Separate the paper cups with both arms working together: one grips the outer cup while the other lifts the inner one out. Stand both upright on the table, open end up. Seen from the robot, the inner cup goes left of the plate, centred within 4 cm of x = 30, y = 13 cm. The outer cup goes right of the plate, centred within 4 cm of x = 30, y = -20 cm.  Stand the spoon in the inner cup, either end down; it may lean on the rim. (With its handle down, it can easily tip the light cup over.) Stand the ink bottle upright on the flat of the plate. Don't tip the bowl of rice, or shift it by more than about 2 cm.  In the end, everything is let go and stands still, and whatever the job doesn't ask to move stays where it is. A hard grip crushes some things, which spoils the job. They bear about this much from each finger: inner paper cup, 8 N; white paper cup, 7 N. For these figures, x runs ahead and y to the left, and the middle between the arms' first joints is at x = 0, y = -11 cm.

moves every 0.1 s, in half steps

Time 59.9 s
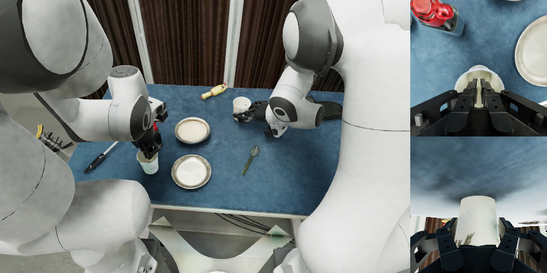C551 R536679432437550560431499428059e558545341 L454671370501600500587499451006e449520297

hold
L500474498
L500452498
L504430499
L506410501
L529416518502500500528
L551430531504500499528
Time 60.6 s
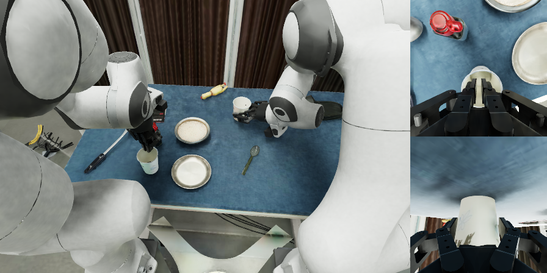C551 R536679432437550560431499428059e558545341 L455663374500600499587499451015e450520290

L573450542504500499525
L567470527500500500513
L578486521
L585500518498498498500
L598508522
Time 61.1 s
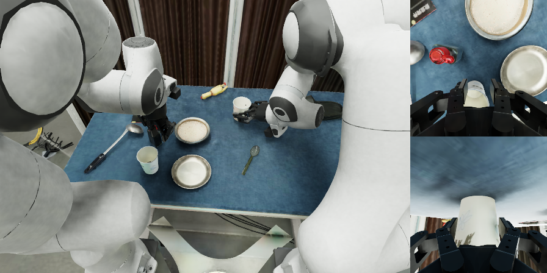C551 R536679432437550560431499428059e558545341 L464658380500600502587501451034e451520290

L581510515
L584514508501500496500
L589518497505500495500
L600522490507500495500
L581516486505500495500
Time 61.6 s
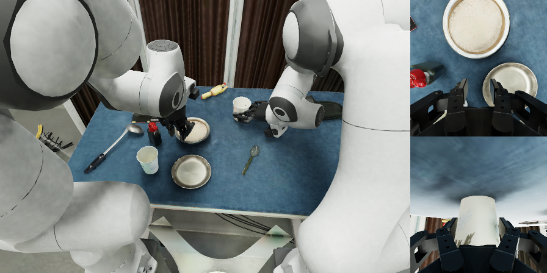C551 R536679432437550560431499428059e558545341 L480661382502600504587500450034e453521297

L582518482505498495500
L584518480505498495500
L596522476507498495500
L577518477505500495500
L579520474505500495500
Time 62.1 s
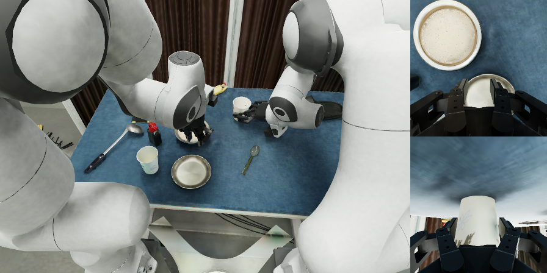C551 R536679432437550560431499428059e558545341 L494664380505600509587500450034e455521302

L581522476505500495500
L591524475507498495500
L575518477503498495500
L579520476503498495500
L582522478505498495500
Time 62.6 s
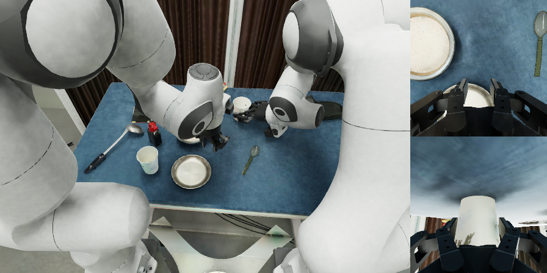C551 R536679432437550560431499428059e558545341 L507668377507599513587501450034e456523308

L594524476507498495500
L578520479503498493500
L580522478501498494500
L580522482503500495500
L584524482505498495500
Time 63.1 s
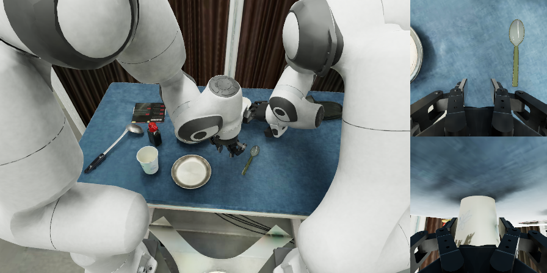C551 R536679432437550560431499428059e558545341 L521672373510598517587500450034e458526317

L572520483506498497500
L566518484
L559514489504498497500
L552510495
L546506495506498497500
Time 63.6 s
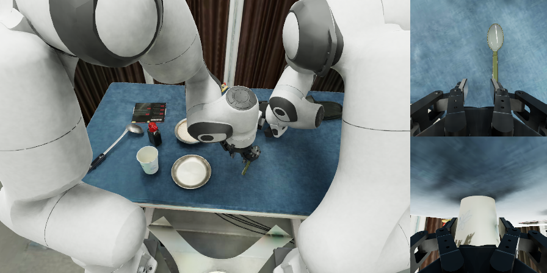C551 R536679432437550560431499428059e558545341 L531676371512597519587499451034e464529323

L540504496
L536502495
L534500495
L532498495504500499500
L530498496
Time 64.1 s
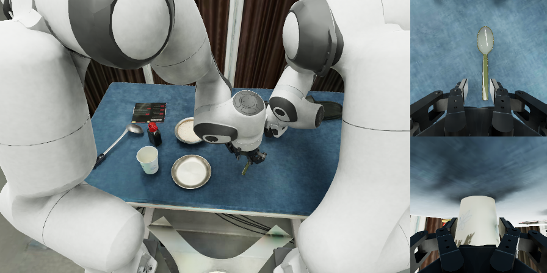C551 R536679432437550560431499428059e558545341 L536677370513597520587499450034e466531325

L530498496
L524498497
L518496499
L512494500
L510492501
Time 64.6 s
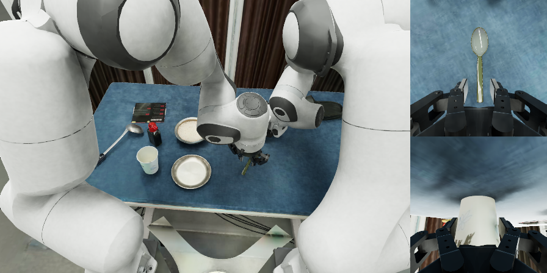C551 R536679432437550560431499428059e558545341 L538678369513597520587498450034e468532326

L508492501
L508492501
L508492501
L504492499
L502494500
L498494500
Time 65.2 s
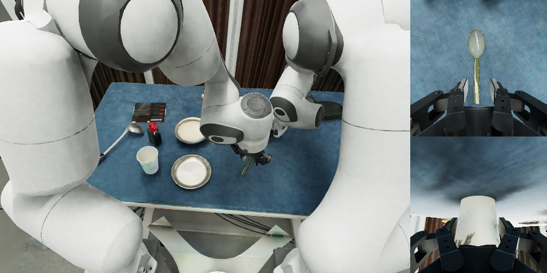C551 R536679432437550560431499428059e558545341 L540678369513597521587499451034e469532325

L494496503
L494496503
L496496501
L498494498
L498494498
L498494498
L498494498
L498496498
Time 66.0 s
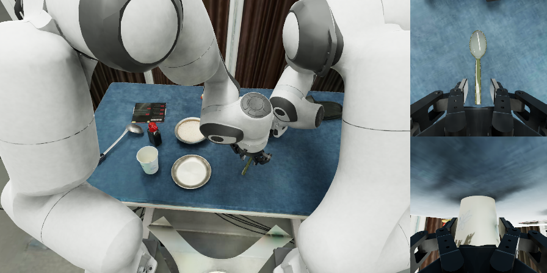C551 R536679432437550560431499428059e558545341 L540678370513597522587500451034e469532325

L498496498
L497498496
L497498496
L497500496
L497500496
L497500496
hold
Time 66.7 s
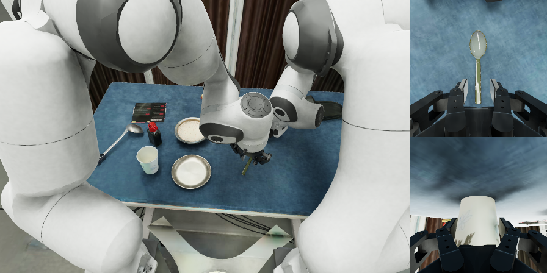C551 R536679432437550560431499428059e558545341 L540677370513597522587500451034e469531325

hold
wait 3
L501510504
L503518508
L503524510
L506530511
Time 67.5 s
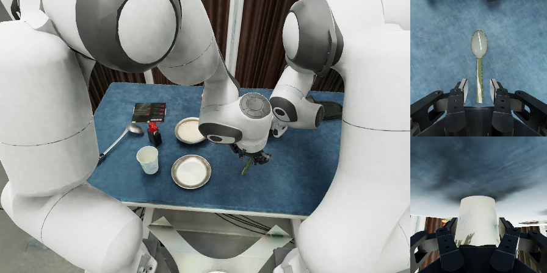C551 R536679432437550560431499428059e558545341 L539677370512597523587501450034e469531325

L510534511
L513538508500498498494
L517540508497498496494
L521542507497498496495
L523544509495500497500
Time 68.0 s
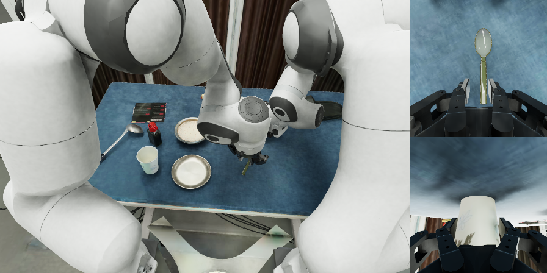C551 R536679432437550560431499428059e558545341 L537679370511596524587502450028e470532325

L523540509495500497500
L523536509495500495500
L521532507495498495500
L521530507495498495500
L521528507
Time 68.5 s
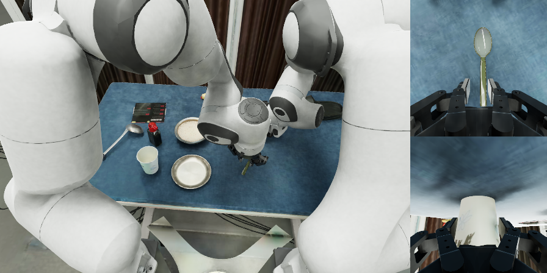C551 R536679432437550560431499428059e558545341 L538681371512596524587502450028e471533327

L521526507
L517526506
L510524503
L506518499
L502508498
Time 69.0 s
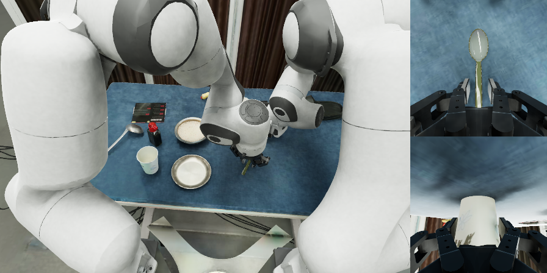C551 R536679432437550560431499428059e558545341 L540684371513597522587499451028e473536330

hold
L498492500
L498490500
L498490500
L496488501
L496484501
L496484501
L496484501
L496484501
L496484501
L496484501
L496484501
L496484501
L496484501
L496486501502500500492
L496486501502500500492
L496486501502500502486
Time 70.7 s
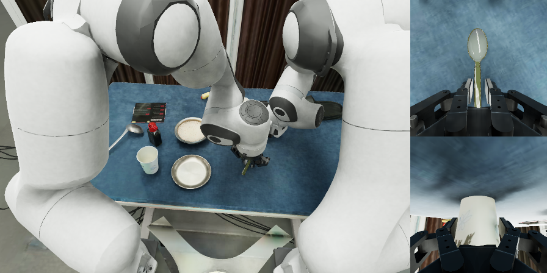C551 R536679432437550560431499428059e558545341 L541685371514597522587499451020e474537331

L494488499502500502493
L494488499502500502494
L494488499
L494488499
L492492497
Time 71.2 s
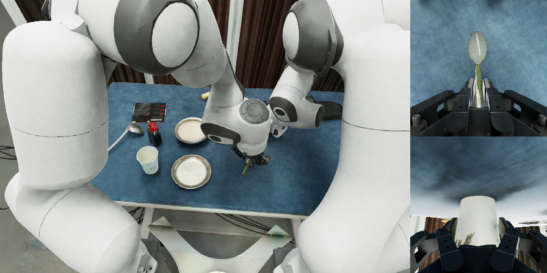C551 R536679432437550560431499428059e558545341 L541684372514596523587499451013e473536330

L491496495
L491500493
L493502495
L497502496
L500502500498500500487
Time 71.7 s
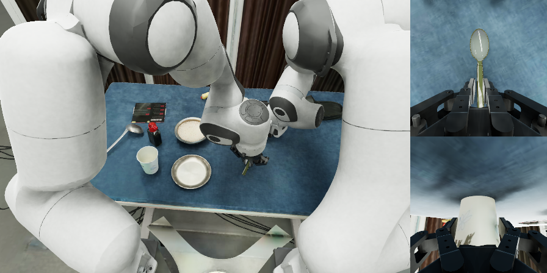C551 R536679432437550560431499428059e558545341 L540683371513597523587500451013e473535329

L502500500500500500487
L502500502500500500488
hold
hold
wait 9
L500500502500500500521
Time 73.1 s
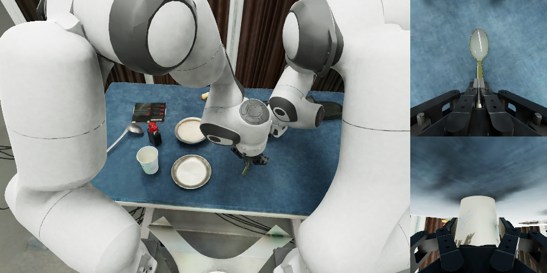C551 R536679432437550560431499428059e558545341 L540683371513597523587500451002e473535329

L500500502500500500521
L500500502500500500519
L500500502500500500507
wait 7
L500504498
L500508498
L500508498
L500508498
L502508498
L502508498
L501508496
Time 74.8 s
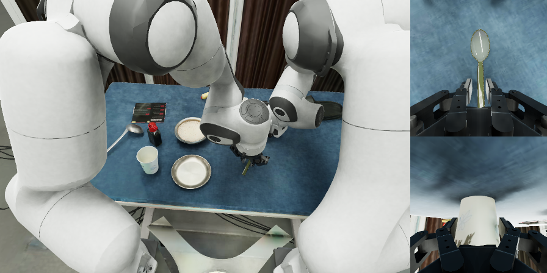C551 R536679432437550560431499428059e558545341 L540683372512597523587500451022e473535329

L501508496
L501508496
L502508498
L502506498
L502506500
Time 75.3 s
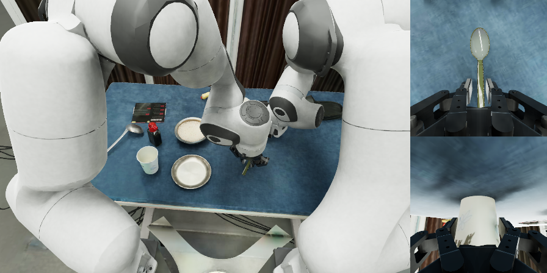C551 R536679432437550560431499428059e558545341 L540684371512597523587501451022e473535329

L504504499
L504502501
L505500503
L505500503
L504500501
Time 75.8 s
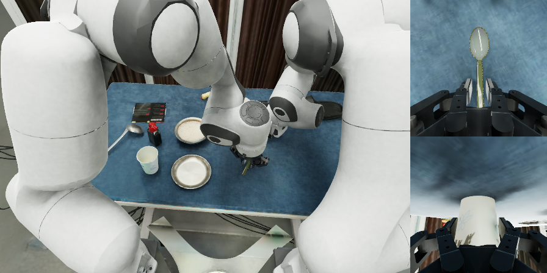C551 R536679432437550560431499428059e558545341 L540684371512597523587500451022e474536329

hold
hold
hold
hold
L498500500500500500478
L498500500500500500478
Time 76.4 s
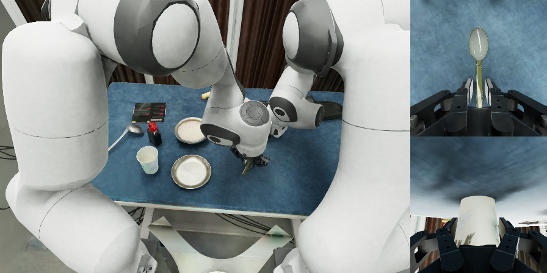C551 R536679432437550560431499428059e558545341 L540684371513597523587500451014e474536330

L498500500500500500480
L498500500500500500492
L498500500500500500491
L500500500500500500491
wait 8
L500474500494502503491
L498448502487504508491
L482426505480506517491
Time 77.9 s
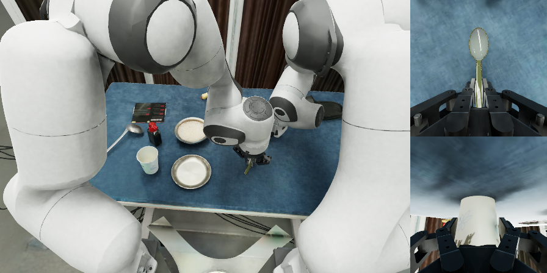C551 R536679432437550560431499428059e558545341 L542683371512598518587498451009e472535330

L459408508477510522491
L431404512474512528491
L413406513468514531491
L428434504477510525491
R500500500 L500500500500500500491
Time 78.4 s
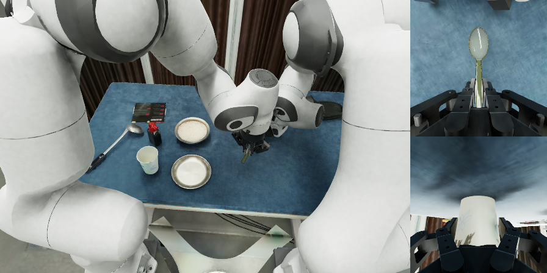C551 R536679432437550560431499428059e559545341 L538673375504600508586501449009e464531327

L500500500500500500491
L506500501
L501502496
L499502494
L499502494
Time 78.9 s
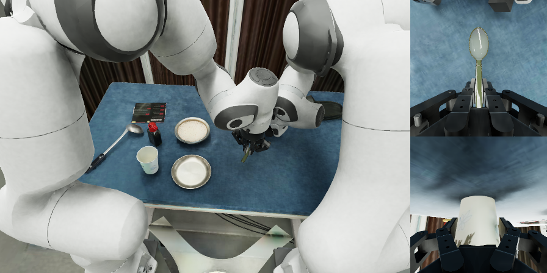C551 R536679433437550560431499428059e559545341 L539673376505599509586500449009e464531328

L471494496
L441486498
L431484498
L409470499497502505491
L397456499493504509491
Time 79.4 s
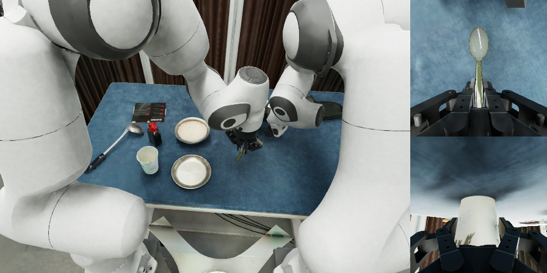C551 R536679432437550560431499428059e559545341 L533673377506600507586498450009e462530326

L410452495493504509491
L406442493484508518491
L404434490476512528491
L425444487479510523491
L430438492475510524491
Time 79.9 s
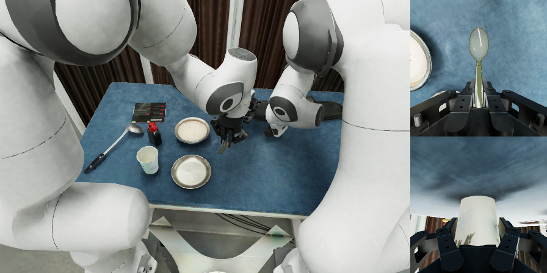C551 R536679432437550560431499428059e559545341 L519666378496600497585502447009e458526319

L430434492469512525491
L444448490473510520491
R501484494 L441442494468510519491
R500468488 L434438491463510522491
R500464458500494500500 L429440486459510524491
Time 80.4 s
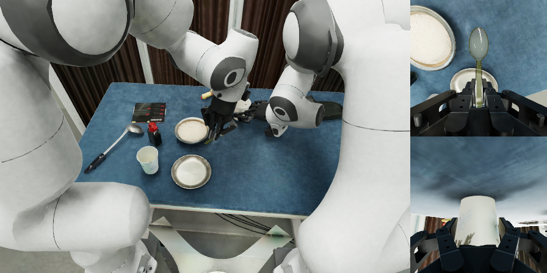C551 R536678432437550559432499427059e559545340 L506657379478596481581507441009e457526318

R500462427500486500500 L432444488459510522491
R501464411500482500500 L446456488464510517491
R504468398500480502500 L441466486466510515491
R503468394503480504500 L435472483468510515491
R503472396505480505500 L431474482468510515491
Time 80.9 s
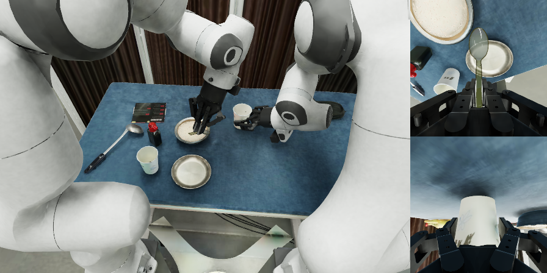C551 R535677417431553549441498419059e561540335 L494649378465587466578507438009e456526320

R503472394507478505500 L422474477469510512491
R503474393507476505500 L417476474471510512491
R503474396507478505500 L417478472471510512491
R501472397507478505500 L414478466473510512491
R501472397508478503500 L412478462473510512491
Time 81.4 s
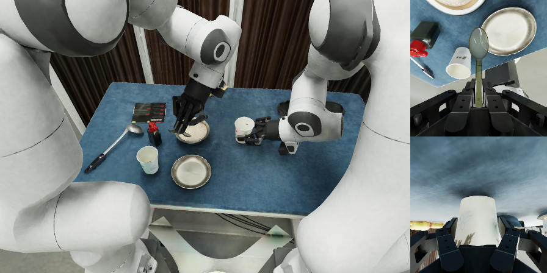C551 R535677399423552537455497411059e564536331 L479645376455578456575506434009e454527322

R500470401508478503500 L413480458473510510491
R500470399509478505500 L409480455473508512491
R500470399507478505500 L406480453473508512491
R500472401507478505500 L408478453475508512491
R500472403507478505500 L408478451475508512491
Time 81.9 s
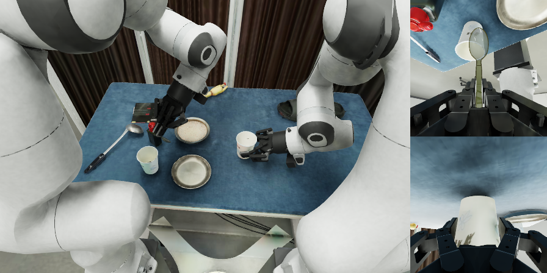C551 R535677381418553524470496405059e566533326 L463644371447567448572504431009e452527322

R499472409509480505500 L412476452475508510491
R498474419509484505500 L420474453477508509491
R498474432509488505500 L431474457481508507491
R497474454507492505500 L454476464484506502491
R497476464507494505500 L473478469490504499491
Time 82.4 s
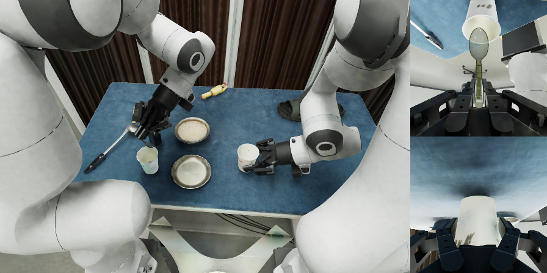C551 R535676368416553515480496402059e568531323 L452643368442559444571502429009e451527323

R498476470507496505500 L484478472492504499491
R498478470507496507500 L488478475494504499491
R498480472507496507500 L488478475494504499491
R500480474509498505500 L488478475494504499491
R501480476509498505500 L491480477494504499491
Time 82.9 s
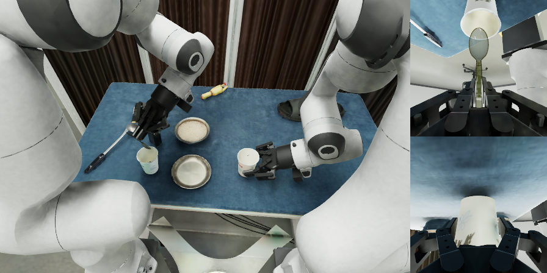C551 R534676363416552512483496401059e568530322 L451642367441558443570501429009e451526322

R501480476507498505500 L493484483
R499480478507498505500 L498490488
R500478484507500505500 L501498494
R501478490507500505500 L504502497
R499476494507502505500 L506506499
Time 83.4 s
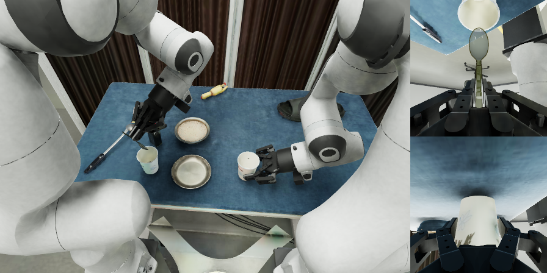C551 R534677360415552511485496401059e568530322 L449639364440557444568500427009e451525318

R500476498509502505500 L506506501
R500476498509502505500 L506506501
R500478498507502505500 L506506501
R502480498507502505500 L506506501
R502486498 L507506503
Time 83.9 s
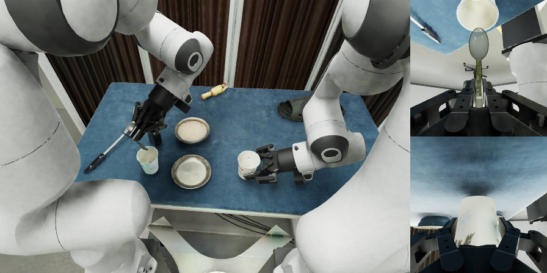C551 R534675360415550512485499401059e569529320 L449640364440557443569500427009e451525318

R502492498 L505506503
L505506503
L503504506
R498504502 L503504506
R498504502 L503504504
R498504502 L503504504
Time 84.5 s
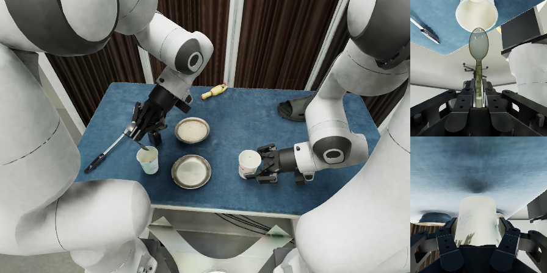C551 R534673360414550514484500401059e570529319 L450640364441557443569500428009e451525319

R498504502 L503502504
R498504502 L503502504
R498504502
R498504502
R498504502
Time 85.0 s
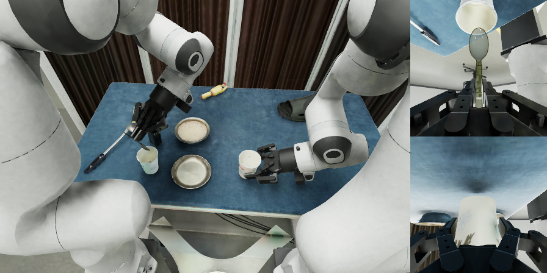C551 R534673360414550513485500401059e570529319 L450640365441557443569499428009e451526320

R498504502
R498504502
R498504502
R498504502
R498504502
R500504500
R500504500
R500506500
R500506500
R502506500 L498524498
R502506500 L498550498
R502504500 L498574498
L496588499
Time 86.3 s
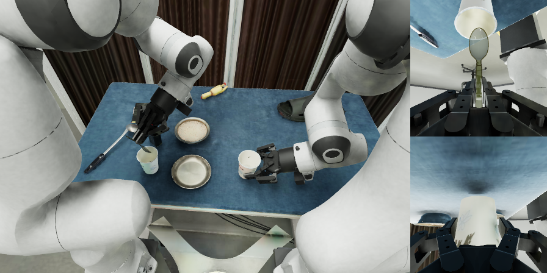C551 R534674360414550513485500401059e569529320 L451645364442557442570499429009e451527323

L494576501
R500506500 L492566503
R500510500 L493556505
R500512500 L493546507504506501491
R498514502 L493540509504506501491
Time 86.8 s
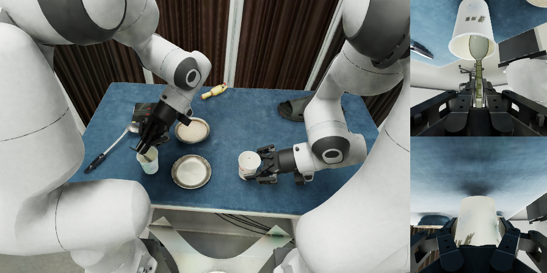C551 R534675359414550512485499401059e569530321 L451656363443557440572498430009e450530331

R498512502 L493534509504506501491
R499508504 L493526509504508501491
R499510504 L493524509504508501491
R499512504 L493524509504508501491
R499510504 L493520509504508501491
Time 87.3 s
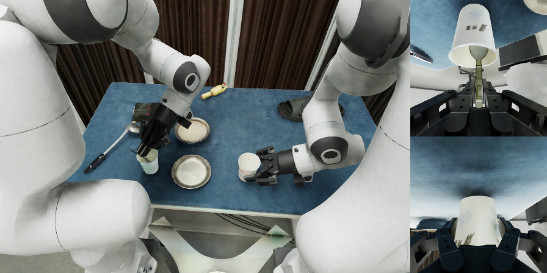C551 R534677359414551511486498401059e569531323 L451659363444557440572498430009e449532333

R499514504 L493524507502508502491
R499516506 L493526507502508502491
R497512508504504501500 L495524507502508502491
R497508510504506501500 L495520509502508502491
R497504510506506501500 L495514509504508501491
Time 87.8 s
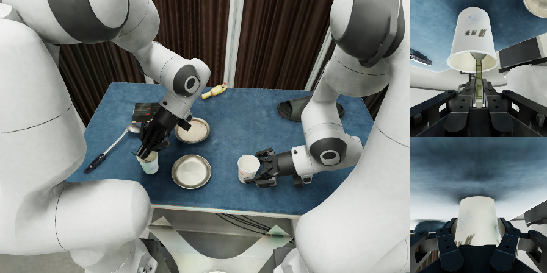C551 R534679358414550510487497401059e568533326 L451661363443557440572498430009e449533335

R499502510506506501500 L495512511504508501491
R499502510506506501500 L494510511504508501491
R499502510506506501500 L494508511504508501491
R499502508504506501500 L495508507502506502491
R501500506 L498506502
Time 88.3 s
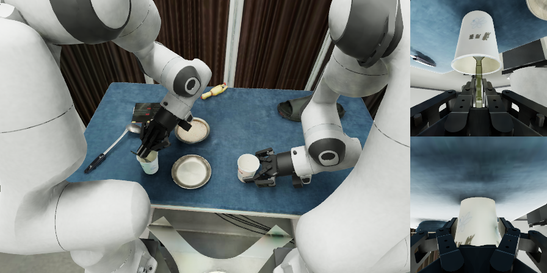C551 R534680359414550512485499401059e568533326 L450662365441557443570499428009e450533335

L498504500
hold
hold
hold
hold
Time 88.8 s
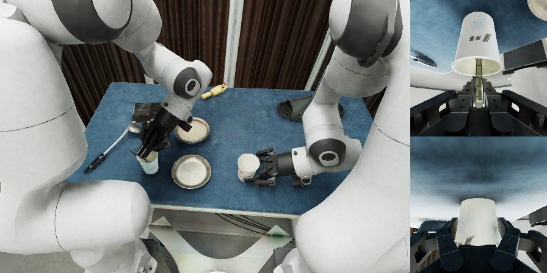C551 R534680360414550513484499401059e568533327 L450663365441557443569499428009e450533335

hold
hold
R500498500500500498526 L500498498500500500517
R500498500500500498526 L500498498500500500517
R500498500500500498524 L500498498500500500517
R500498500500500498511 L500498498500500500507
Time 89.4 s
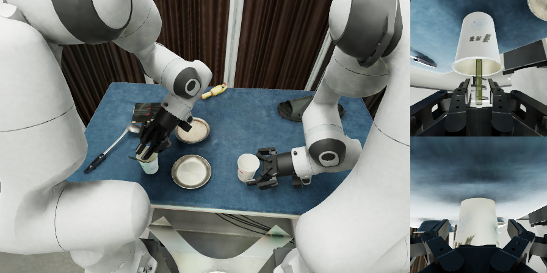C551 R534680360414549513484499401085e568533327 L450663365441557443569499428026e450533335

hold
hold
hold
hold
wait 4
R498496500
